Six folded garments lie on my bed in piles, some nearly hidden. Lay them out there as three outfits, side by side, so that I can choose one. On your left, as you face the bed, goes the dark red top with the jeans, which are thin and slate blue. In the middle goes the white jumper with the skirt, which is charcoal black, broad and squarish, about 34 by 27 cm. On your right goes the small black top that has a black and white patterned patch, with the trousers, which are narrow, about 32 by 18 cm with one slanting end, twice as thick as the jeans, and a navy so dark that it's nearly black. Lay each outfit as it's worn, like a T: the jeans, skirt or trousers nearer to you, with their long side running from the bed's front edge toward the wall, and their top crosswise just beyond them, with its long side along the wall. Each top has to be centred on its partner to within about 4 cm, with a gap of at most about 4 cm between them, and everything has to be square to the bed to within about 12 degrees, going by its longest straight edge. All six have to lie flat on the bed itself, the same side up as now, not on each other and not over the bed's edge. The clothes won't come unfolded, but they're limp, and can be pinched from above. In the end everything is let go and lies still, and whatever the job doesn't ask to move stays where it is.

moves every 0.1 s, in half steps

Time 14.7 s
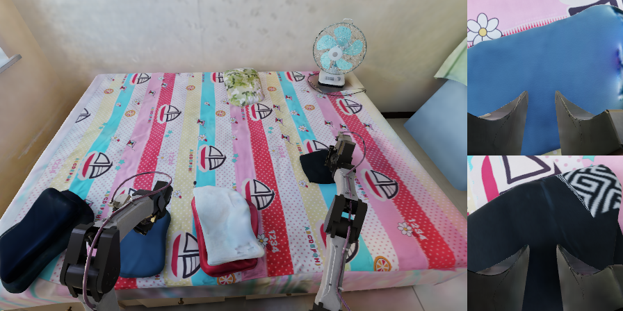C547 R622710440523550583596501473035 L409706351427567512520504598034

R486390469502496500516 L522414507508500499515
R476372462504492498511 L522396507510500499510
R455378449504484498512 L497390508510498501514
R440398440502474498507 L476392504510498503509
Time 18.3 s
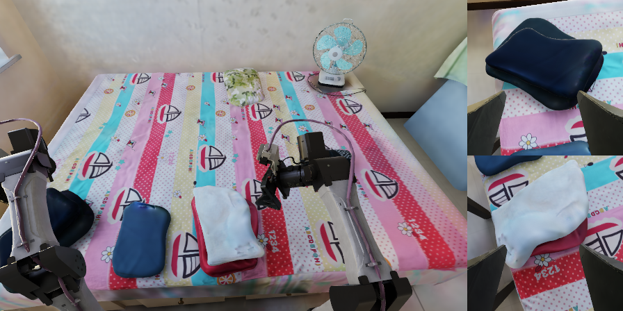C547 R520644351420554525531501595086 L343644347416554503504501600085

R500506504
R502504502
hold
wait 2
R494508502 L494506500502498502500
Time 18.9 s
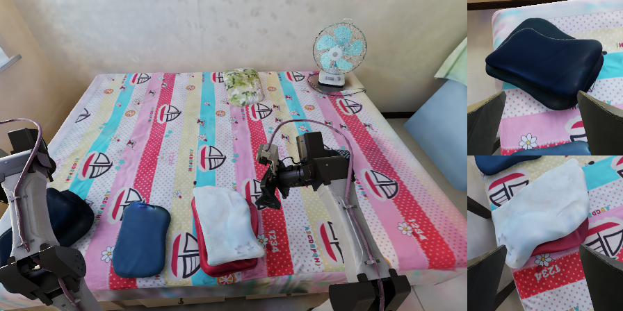C547 R520645351420554525531502595086 L343644347416554503504501600085

R486514503 L486514501500494502500
R468532506500502500494 L472536500500488502495
R456554505494504500494 L460554501498484504495
R442576502490506499489 L440586504494478504489
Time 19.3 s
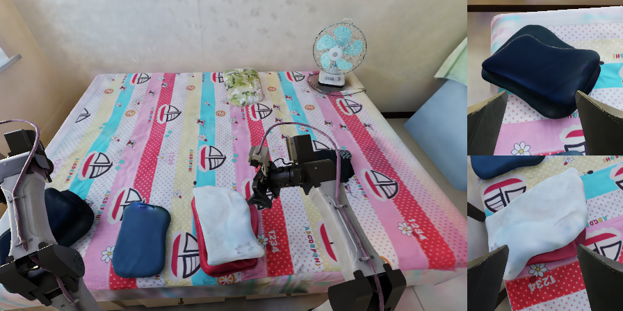C547 R513649354418552524527498596079 L338646348414551500498497600079

R432582504490508499492 L430608503492472503492
R420598503488510499486 L416628505490466503486
R411612506486510497489 L410636502492462505490
R426628505484512497489 L422636501494466506489
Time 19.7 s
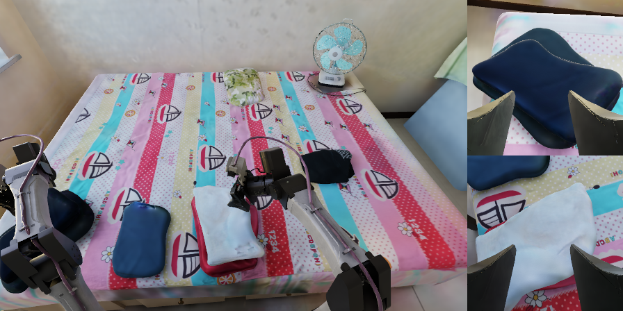C547 R496661357416549524525495597062 L324666349415550483482502598062

R443644508482514495494 L438624502497472508494
R474644502480514493500 L464598500501482508500
R492628499482514493500 L484594495498488506500
R504606496486512493500 L497592492494492500500
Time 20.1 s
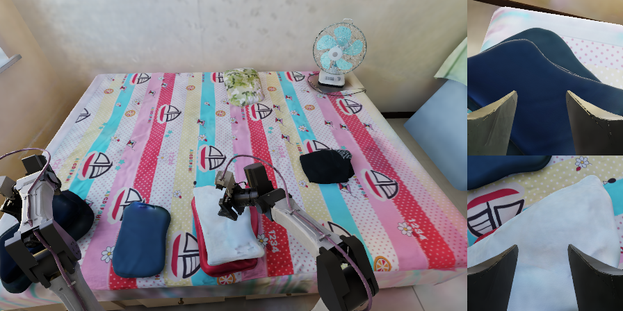C547 R490680358417550524527499596058 L317680350414546477473498596058

R508592495490510493500 L503588490492494497500
R509586493492508493500 L503586490494496498500
R509584493492506495500 L505586490494498498500
R509580491490506495500 L507582488492498497500
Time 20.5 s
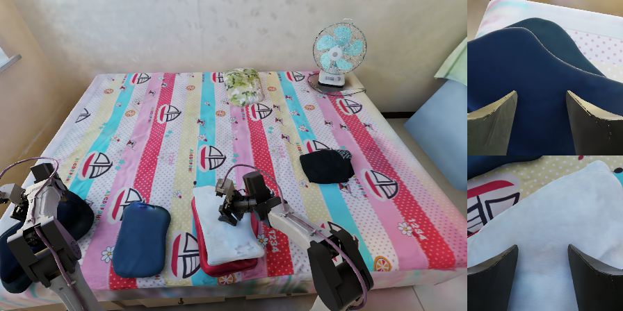C547 R489689359417550525528498596058 L317690350414546476472497596058

R511576491490506495500 L507576488492498495500
R513570489488506493500 L507560488492498495500
R517570485487506489500 L511560491493500491500
R519568485485508489460 L511560491493502491460
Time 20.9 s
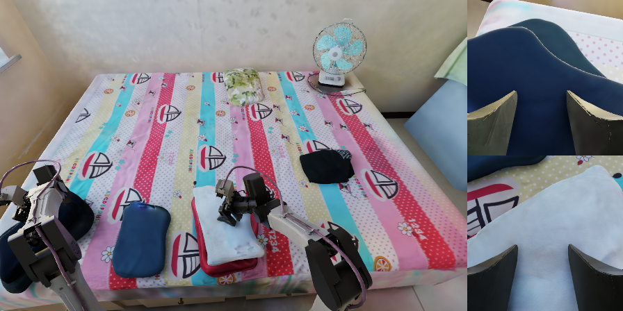C547 R488690358415547524527498596050 L316691349413543474470498595049

R519566485487508489460 L511560491493502490460
R522566493489510485460 L510558499497504488460
R524566494487510485479 L511556509501506486480
R523564487485508487488 L513556511503506486490
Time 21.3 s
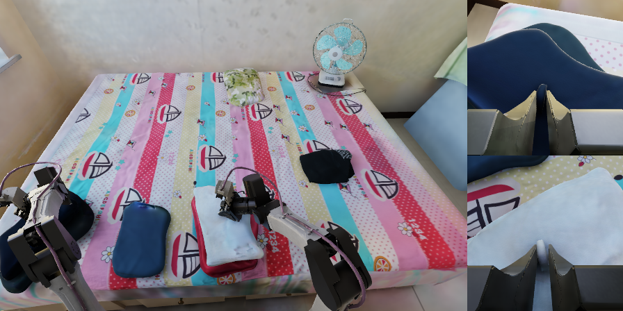C547 R488690359415547525527497596013 L316691347413541471468501595011

R521558489487508489488 L513554511503506488490
R521558489487508489488 L513554511503506488490
R521558489487508489490 L513554511501506488490
R521558489485508487490 L513554511501506486490
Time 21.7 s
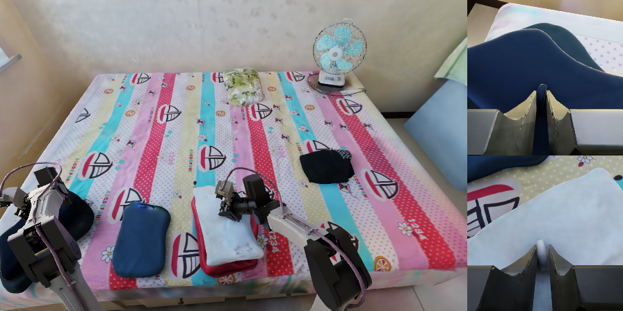C547 R488690359415546525527497596013 L316691347413540471468501595011

R521558487485508487490 L513554511501506486490
R521556489487508489490 L513552511503506488490
R521556489485508489490 L513554511503506486490
R521558489485508487490 L513554511501506486490
R519556489485508489490 L513554511503506486490
R521556489485508489490 L513552511503506486490
R521552489485504487490 L513550511501510486490
R519548487485498487490 L513546511501514486490
R517534487487488487490 L513536511501524486490
R515522485487478489490 L513526513501532486490
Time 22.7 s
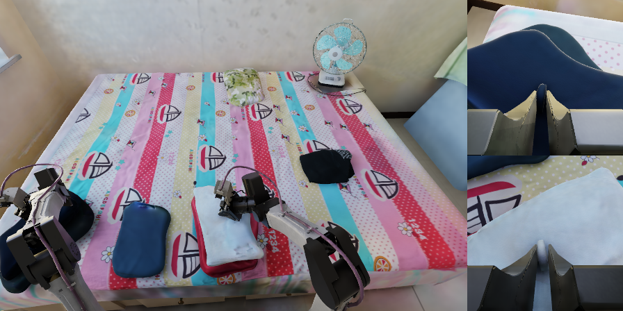C547 R488690359415549521522497597012 L316691347412539474472500596011

R515504485489472491490 L513512513499540484490
R515486487490470495490 L513498513497544482490
R512450493494480498490 L513468513497538484491
R506414498500488502491 L513438513497528488491
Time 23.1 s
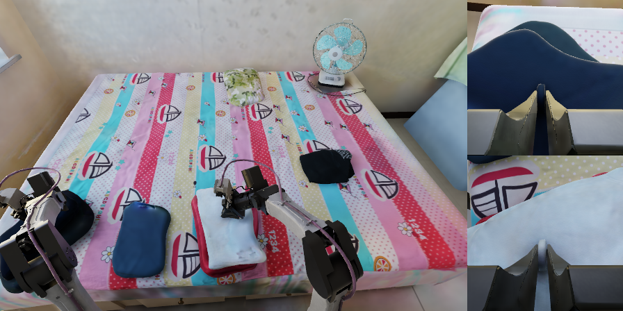C547 R490689355418556505511506599010 L316691348411545487486502599010

R499364508508494507491 L513396513501518492491
R493322518515496511491 L511354515504514498491
R496306534519504515492 L505334516510510507491
R497298552525512518491 L505332516513508509492
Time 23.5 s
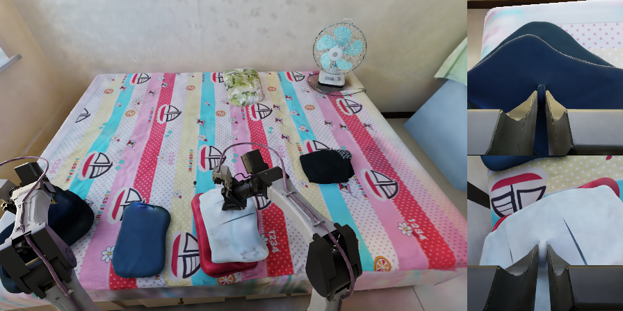C547 R491672356420559504512510599010 L317680348415552490493507599009

R507324571523526520491 L501338512513504513492
R517350579519540519491 L497350510513500517492
R528386594513554519491 L496392506509498517492
R535406608513564519491 L496432504505498514492
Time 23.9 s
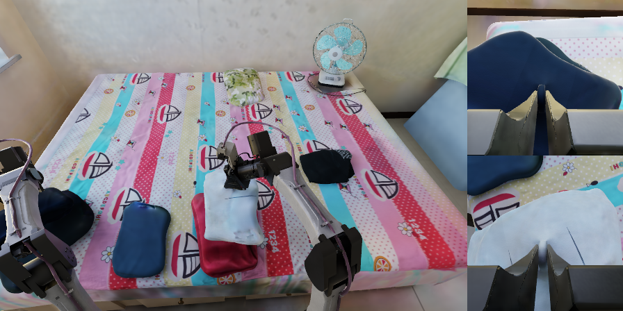C547 R494659367420556521528504596010 L317664349414551494494502600009

R543414617513572519492 L496460500501498512492
R548410621513578519491 L498464498501498510492
R550404624515582517491 L500458498501498510492
R554398628519584517491 L500456498501498512492
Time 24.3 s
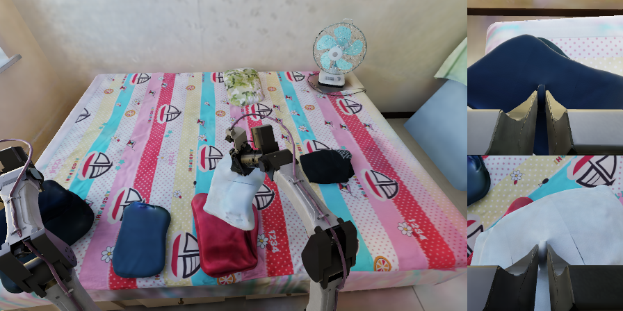C547 R500659386433556549561503579010 L317664350414551494495503600009

R558394630523584518491 L498458496503496510492
R562390632527586518491 L498462494503496510492
R566394633531588516491 L498468496503498508492
R568396631533588514491 L502478496
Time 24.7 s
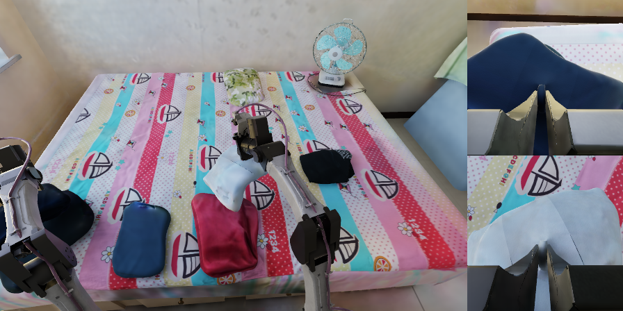C547 R508658409463554576590500544010 L316661349412548493493503600009

R564408620539584515491 L504482498
R565418606545578515492 L504482500
R562440592545572513491 L504484500
R555454580543566511491 L504484500
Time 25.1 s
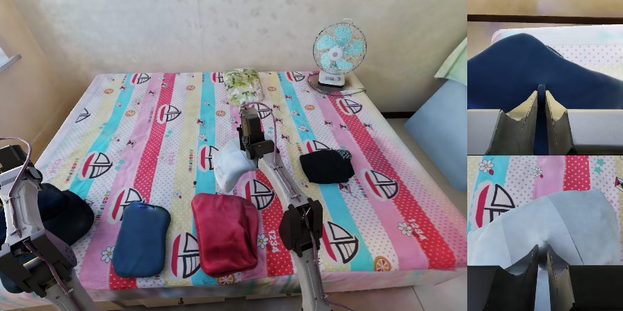C547 R517664428495544590600495508010 L316661349412547492493503600009

R551478575542562509492 L504486500
R547498575542562507491 L504488500
R538518561534552506491 L504494500
R531530546528544508491 L504502502
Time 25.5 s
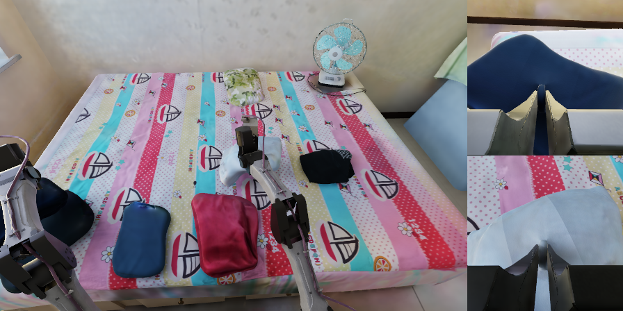C547 R523684439521537591598491481010 L316658349411546493493501600009

R520518529519530511491 L502508504
R511502521515522515491 L502508504
R501480516517514517491 L502508504
R501476516517512517491 L502508502
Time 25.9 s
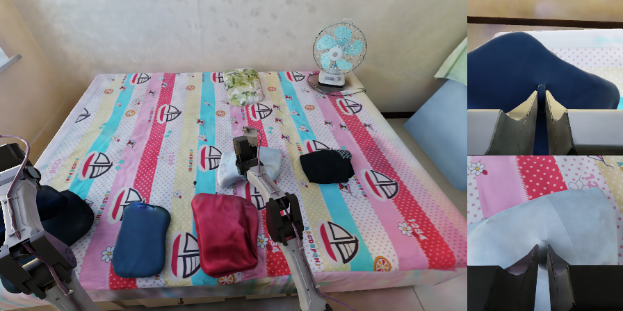C547 R525698440528539587596491473010 L316658349412546493493501600009

R499486514515508513491 L502508502
R497502514515506511491 L500508502
R499510512513506509491 L500506500
R497514510509504509491 L498506498
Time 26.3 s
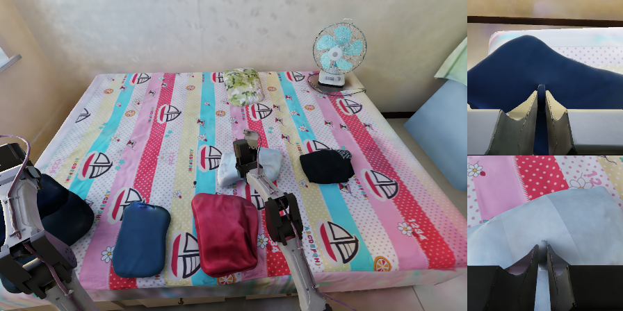C547 R526702442529537588595494471010 L317658349412547494494500600009

R495504508507502509491 L498506498
R491492507509502509491 L498506498
R492490505507502509491 L498506498
R492490505507502509491 L498506498
